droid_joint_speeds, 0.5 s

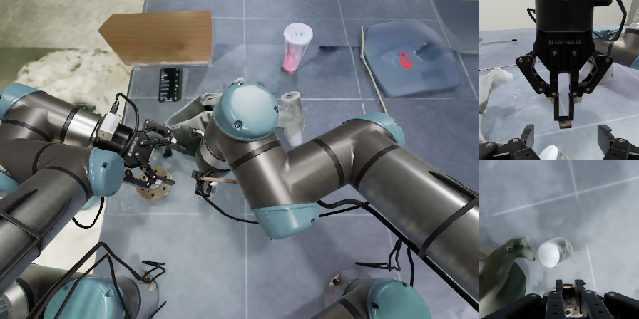R joints 118 -103 127 -126 -77 -47, 270 86 183, 6 30 -95, -98 22 1, 18. L joints 82 -104 139 -117 -149 -80, 283 142 201, -20 -84 -50, -97 23 0, 76. Camera 72 2 749, 38 0 -92, 1 -100 0

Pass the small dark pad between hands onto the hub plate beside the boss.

[0.00, 0.00, 0.00, 0.00, 0.00, 0.00, 0.99, -0.06, 0.02, 0.05, -0.17, -0.01, -0.11, 0.25]
